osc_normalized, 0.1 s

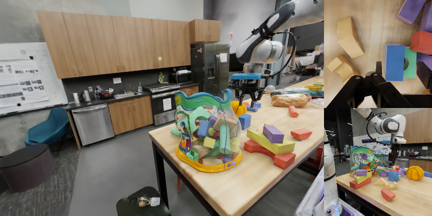R 402 -218 143, -1 18 -98, 100 3 -1, 56. Camera 55 550 400, 82 -49 -30, -54 -83 -10

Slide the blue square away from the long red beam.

[0.005, -0.001, -0.017, 0.003, -0.001, -0.005, -0.29]
